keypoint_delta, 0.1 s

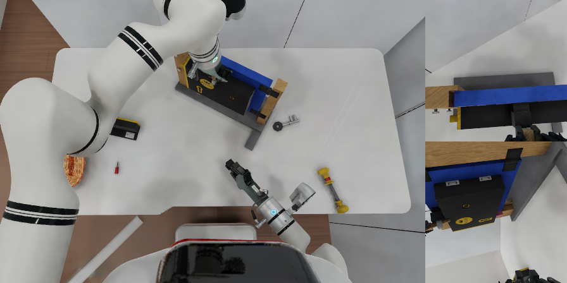R 58 743 126, -62 21 76, 0 96 -26, 12. L 11 593 326, 13 97 22, 88 -1 -48, 13. Camera 872, 1 97 25, 100 -1 0

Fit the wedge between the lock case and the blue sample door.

R500500500500496501500504499 L500504500488501507512500494
